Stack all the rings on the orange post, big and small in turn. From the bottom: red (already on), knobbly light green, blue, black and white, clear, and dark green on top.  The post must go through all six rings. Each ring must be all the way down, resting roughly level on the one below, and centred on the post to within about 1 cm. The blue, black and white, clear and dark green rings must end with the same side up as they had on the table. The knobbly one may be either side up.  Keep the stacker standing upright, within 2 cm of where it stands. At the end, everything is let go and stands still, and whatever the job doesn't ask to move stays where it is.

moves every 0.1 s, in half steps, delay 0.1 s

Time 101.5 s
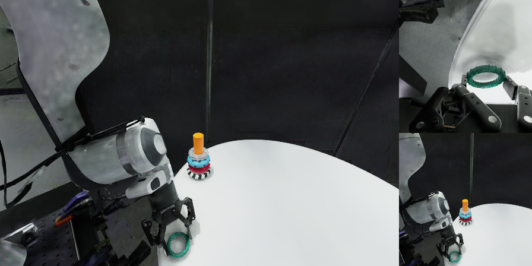C527 R487609304531583453583501556064e422452310

R504360586
R501366598
R506372602
R513378603
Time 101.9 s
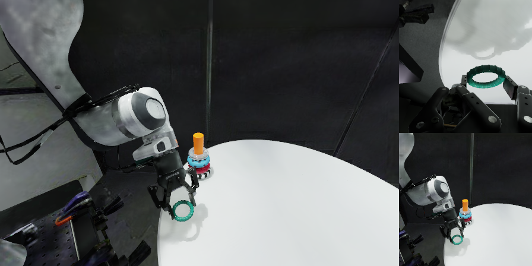C527 R489592319531583454583500556064e411445306

R519382602
R521384602
R523384604
R524384605
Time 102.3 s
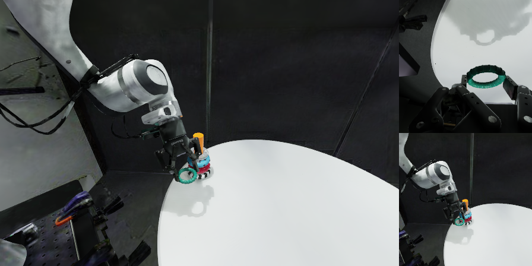C527 R491576336532583454582499557064e406443305

R524384605
R526390609
R529400612
R528436600496502499490
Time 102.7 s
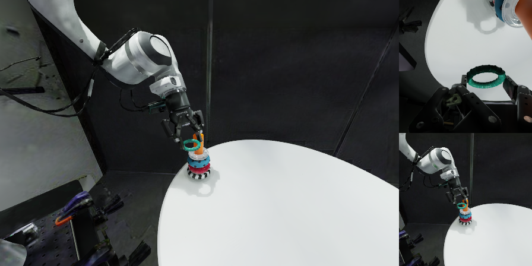C527 R494560354533583455582499557064e404443308

R528470586493504499490
R525496565493504499490
R524504551492504500490
R521502540494504500490
